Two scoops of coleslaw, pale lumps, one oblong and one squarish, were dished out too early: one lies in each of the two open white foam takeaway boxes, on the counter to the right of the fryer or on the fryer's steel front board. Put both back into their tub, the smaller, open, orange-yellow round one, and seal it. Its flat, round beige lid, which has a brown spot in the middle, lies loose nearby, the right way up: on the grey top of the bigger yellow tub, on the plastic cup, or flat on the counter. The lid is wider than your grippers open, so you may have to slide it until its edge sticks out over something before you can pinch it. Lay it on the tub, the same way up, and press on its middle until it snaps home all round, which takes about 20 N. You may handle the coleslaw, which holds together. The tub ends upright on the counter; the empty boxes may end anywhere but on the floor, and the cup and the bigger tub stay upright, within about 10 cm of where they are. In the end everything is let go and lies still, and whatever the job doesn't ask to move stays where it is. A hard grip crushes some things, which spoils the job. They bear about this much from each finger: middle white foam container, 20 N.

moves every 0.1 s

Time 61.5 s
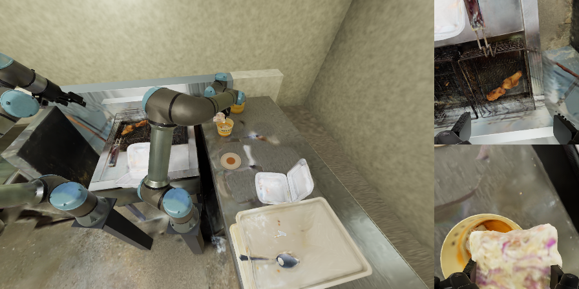C548 R509691485500600500405500532073 L324619422502587550400499504087

R534506500500509500490
R508501500
hold
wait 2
R500507500
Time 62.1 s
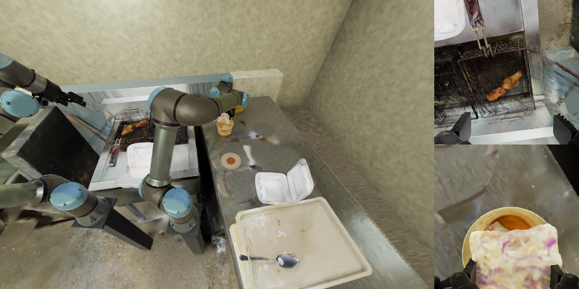C548 R514692485500600500407500536073 L324619422502587550400499504087

R500513500
R500518500
R500517500
R500517500
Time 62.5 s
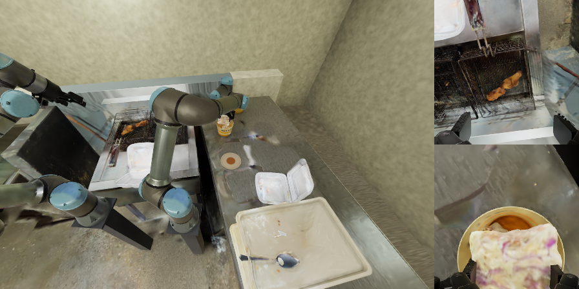C548 R514698485500600500407500536073 L324619422502587550400499504087

R500517499
R500515499
R500515500
R500516500
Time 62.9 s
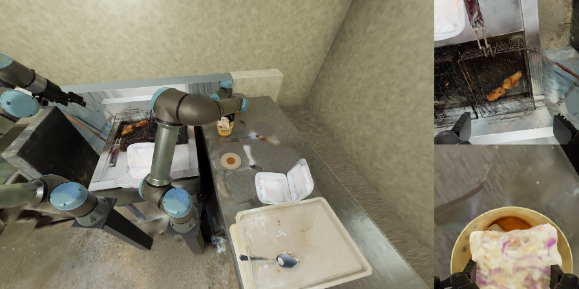C548 R514703485500600500407500536073 L324619422502587550400499504087

R500518500
R499517499
R500517500
R500517499
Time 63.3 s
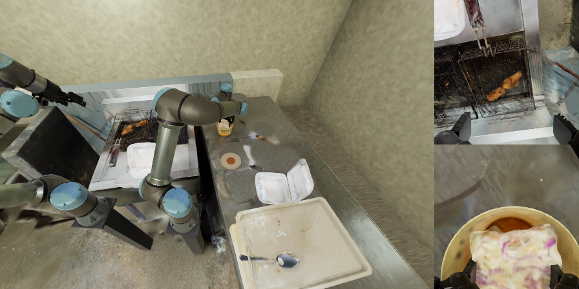C548 R514709485500600500407500536073 L324619422502587550400499504087

R500515500
R499509499
R499504500
R499501499499500500514
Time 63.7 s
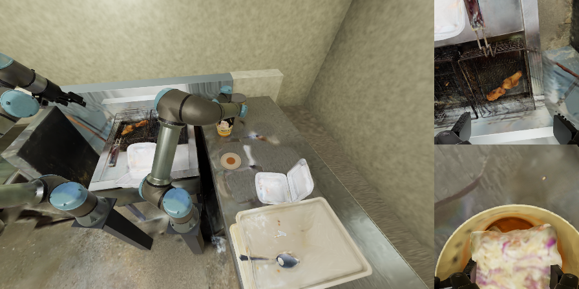C548 R514711485500600500407500536073 L324619422502587550400499504087

R500501500499500500511
R500501499500500500511
R500500500500500500507
R500487499
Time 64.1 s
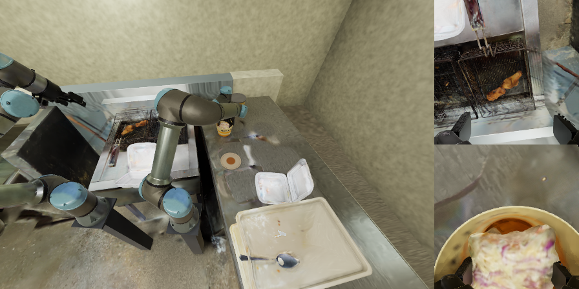C548 R514712485500600500407500536084 L324619422502587550400499504087

R500471501
R503455493500503500476
R507447485500506500476
R513451472500511500477
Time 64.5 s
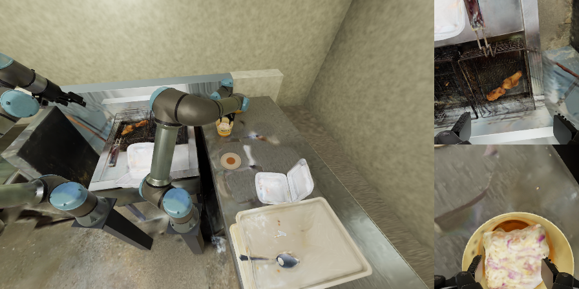C548 R515696482500600499409500541063 L324619422502587550400499504087

R516461466501514499493
R511481475501510500500
R505492489500504500500
hold
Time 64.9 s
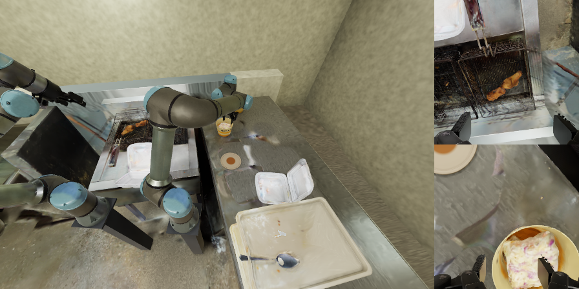C548 R519689474500600500413500550060 L324619422502587550400499504087

hold
hold
hold
R505504493500503500500
R520511474500512500500
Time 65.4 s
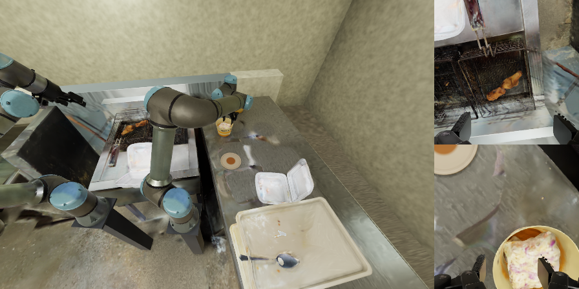C548 R520690473500600500415500552060 L324619422502587550400499504087

R539521447500523500500
R550529423500533500500
R550535407500538500500
R541535401500540499500
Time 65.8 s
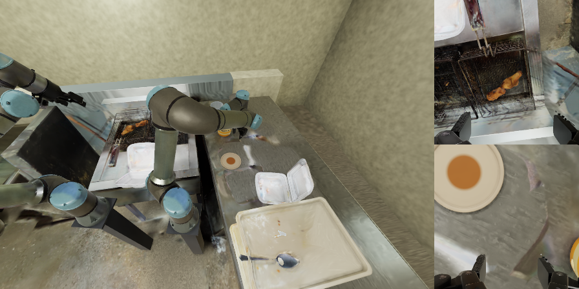C548 R537701445499600500442500582060 L324619422502587550400499504087

R529532406500537499500
R517526423500531499500
R509517450500520500500
R503507477501509500500
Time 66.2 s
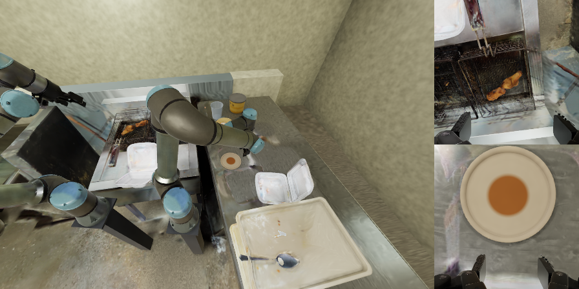C548 R543710420500600499473500596060 L324619422502587550400499504087

R501501494
hold
hold
hold
R501514500
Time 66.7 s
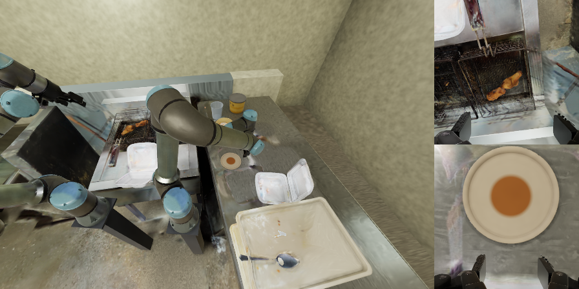C548 R543711419500600500474500597060 L324619422502587550400499504087

R500540500
R499552499
R498535499
R499511500
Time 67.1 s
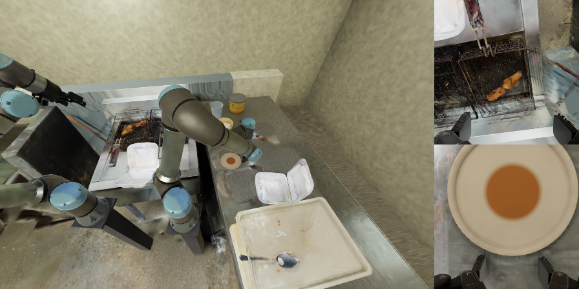C548 R543724419500600500474500597060 L324619422502587550400499504087

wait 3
R499502500
R499503500
R500504500
R500503500
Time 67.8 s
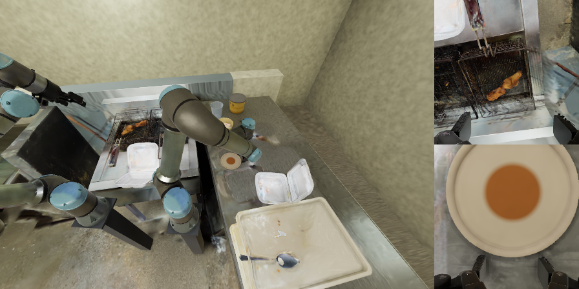C548 R543725419500600500474500597060 L324619422502587550400499504087

R500503500
R500503500
R500503500
R500503499
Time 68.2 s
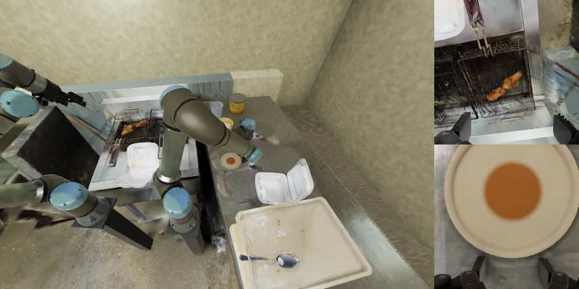C548 R543725419500600500474500597060 L324619422502587550400499504087

R499503499
R499504499
R500500500
R500500500
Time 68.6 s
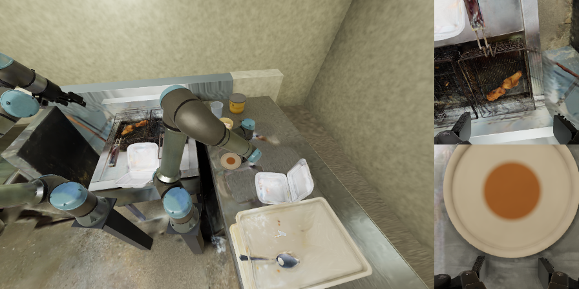C548 R543725419500600501474499597060 L324619422502587550400499504087

R498499499
R498500499
R500499500
R500498500
R495497498
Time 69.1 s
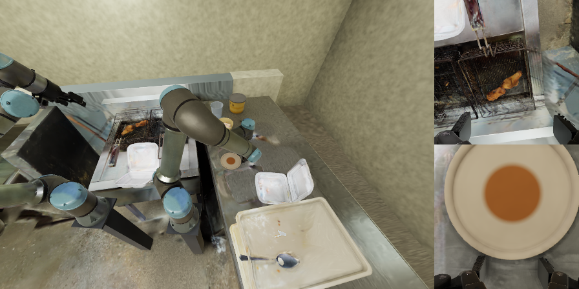C548 R542725419500600500474500597060 L324619422502587550400499504087

R489498497
R484499496
R484500496
R484500496
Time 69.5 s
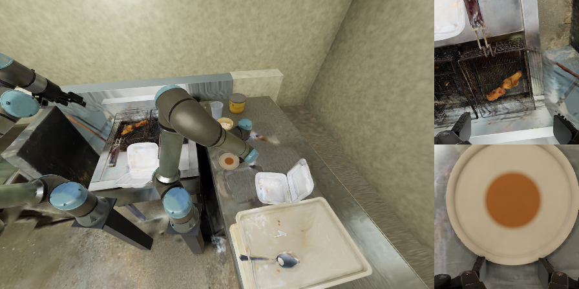C548 R537725418500600500474500597060 L324619422502587550400499504087

R484500496
R484500496
R486499496
R485500496
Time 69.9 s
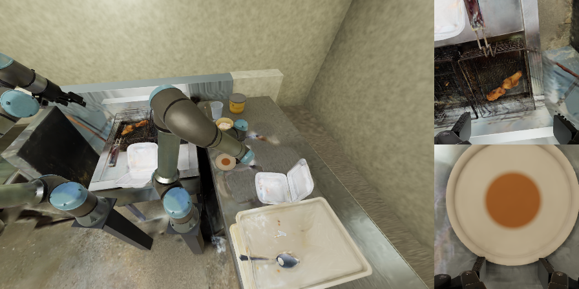C548 R532725416500600500474500597060 L324619422502587550400499504087

R485500496
R484500496
R485499496
R484499496
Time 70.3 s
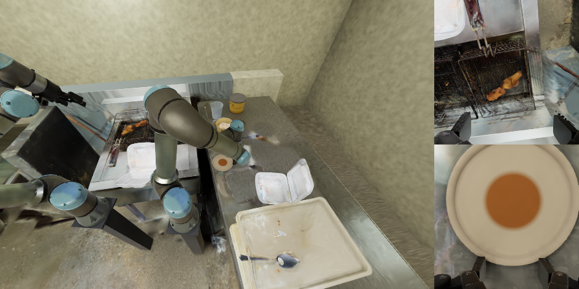C548 R526725415500600500474500597060 L324619422502587550400499504087

R484500495
R487500496
R488500497
R487500497
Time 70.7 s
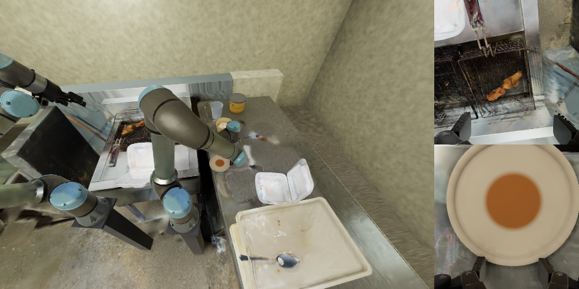C548 R521725413500600500474500597060 L324619422502587550400499504087

R484500496
R484500495
R484500496
R484500496
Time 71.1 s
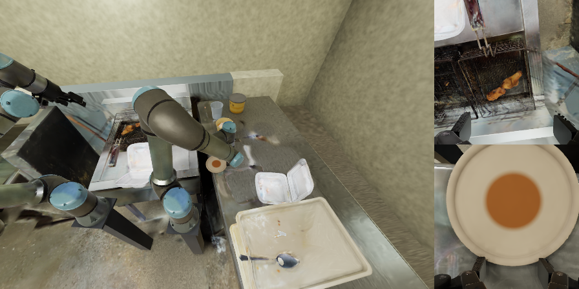C548 R515725412500600500474500597060 L324619422502587550400499504087

R487500497
R495485498
R501470500
R503453501500500500474
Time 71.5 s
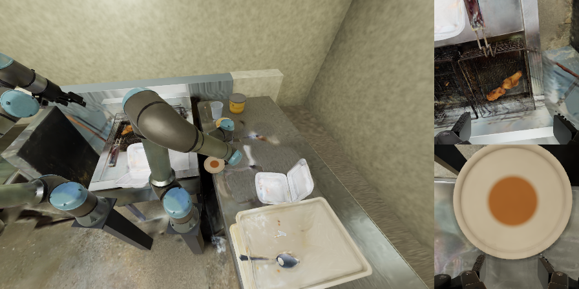C548 R513718411500600500474500597060 L324619422502587550400499504087

R502448500500500500474
R501464500500500500475
R501485500500500500492
hold
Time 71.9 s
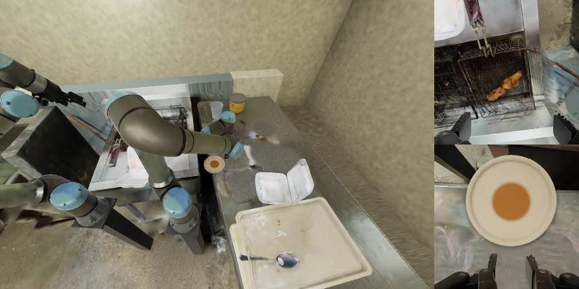C548 R513707411500600500474500597034 L324619422502587550400499504087

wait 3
R499501500
R495503501496500501500
R490506502491501503500
R484509503485502505500
R479510503482503505500
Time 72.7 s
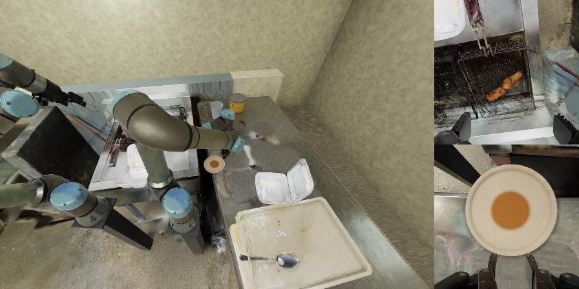C548 R509709412495599488476511596034 L324619422502587550400499504087

R475510503478502504500
R472509502474501502500
R471507502471499500500
R470504503470498497500
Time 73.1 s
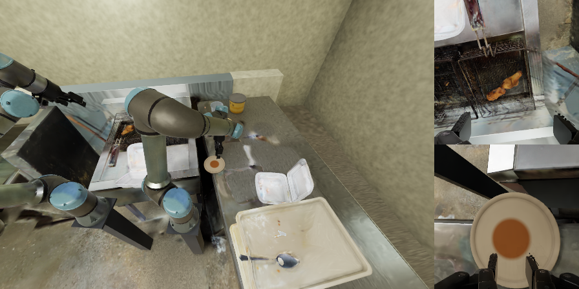C548 R499712413493590456476541588034 L324619422502587550400499504087

R471500504469496494500
R472497506470494491500
R473495507471491489500
R475493510474489487500
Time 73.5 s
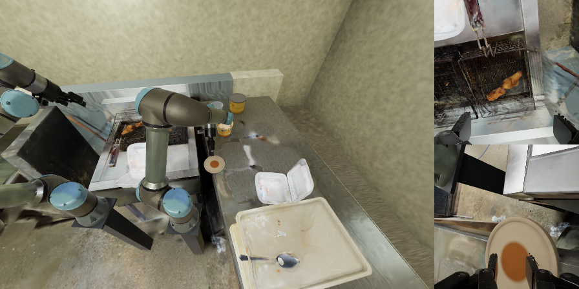C548 R489711415507567426476573564034 L324619422502587550400499504087

R477492512476488486500
R479491514479488486500
R481492514483488487500
R484493513487489489500
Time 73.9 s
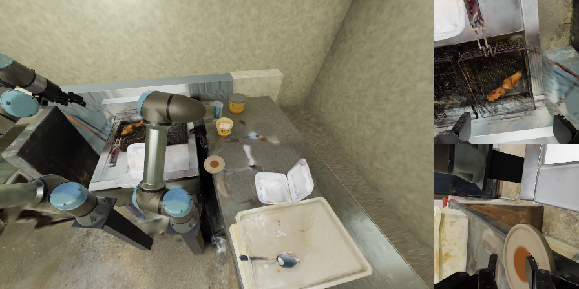C548 R481708420529544415482590540034 L324619422502587550400499504087

R488496510491491492500
R492498506494495495500
R497499503497498498500
hold
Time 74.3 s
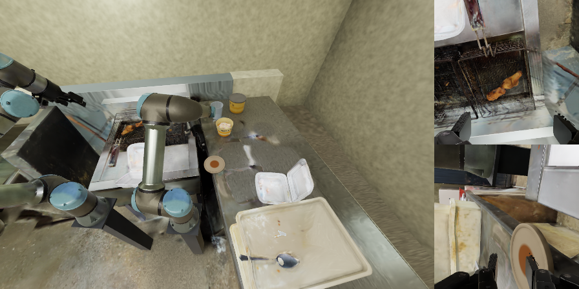C548 R479707422537536414486593533034 L324619422502587550400499504087

hold
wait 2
R500516500
R500545500
R500557499
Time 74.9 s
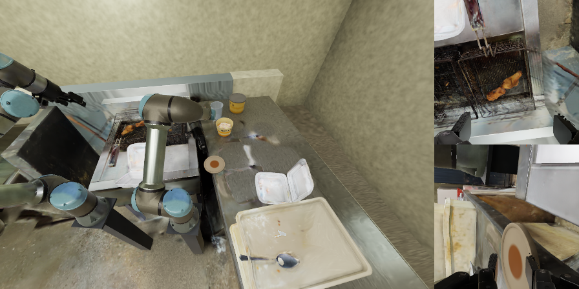C548 R479716423537536414486593533034 L324619422502587550400499504087

R500537499
R500511499
hold
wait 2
R502502495
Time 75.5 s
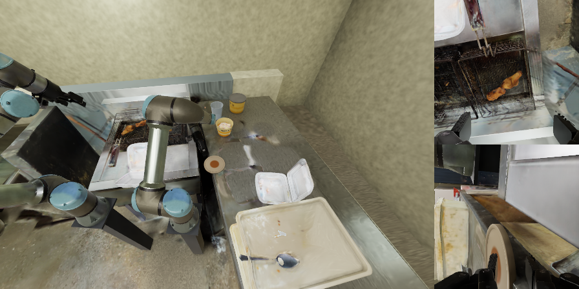C548 R479722422537536414486593533034 L324619422502587550400499504087

R504505490
R505506486
R504504490
R504501490
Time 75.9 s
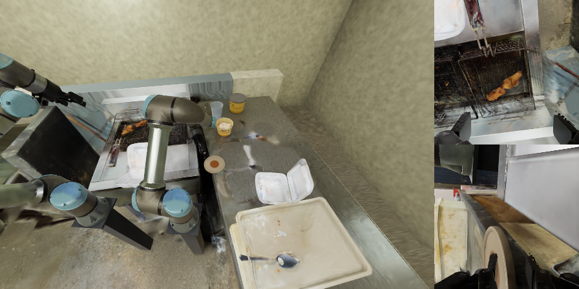C548 R480724418537535414485593532034 L324619422502587550400499504087

R506500489
R507499485
R507499485
R506499485
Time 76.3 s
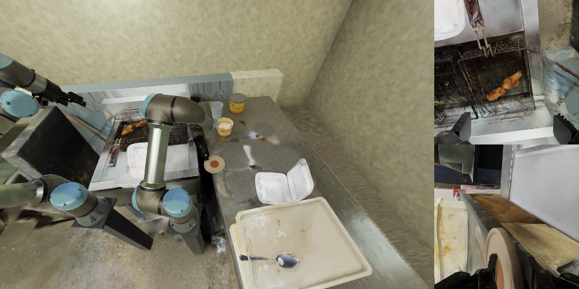C548 R483724413537535414485593532034 L324619422502587550400499504087

R504499491
R502499497
hold
R500497501501500500466
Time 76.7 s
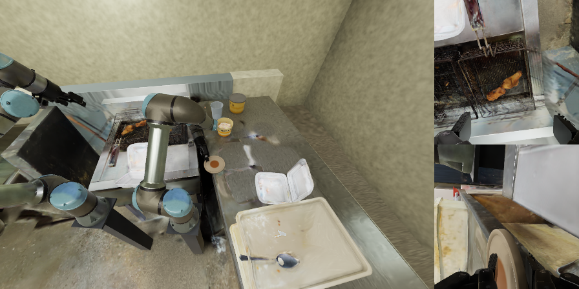C548 R483724411537536414485593532034 L324619422502587550400499504087

R500496501500500500466
R500495500500500500466
R500495500500500500483
R500497500501500500489
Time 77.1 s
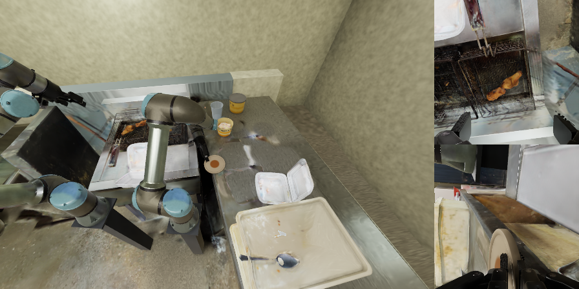C548 R483723411537536414485593532011 L324619422502587550400499504087

R500498501501500500489
R500486501500500500489
R500473501
R501452503500499499490
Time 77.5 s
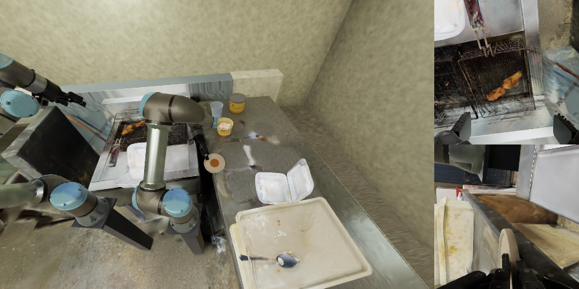C548 R483717411537535414485594532007 L324619422502587550400499504087

R501442504500498499492
R503441514499493499494
R505448521497489499495
R504470518498491499495
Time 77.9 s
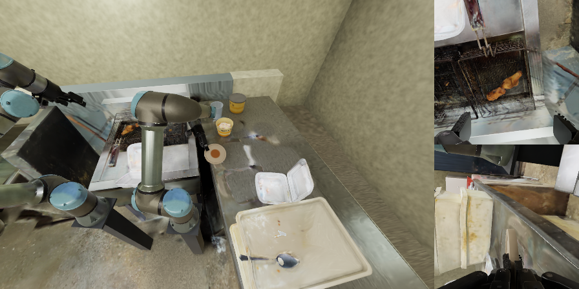C548 R485697416545533417484594528006 L324619422502587550400499504087

R502487508499497499495
hold
hold
hold
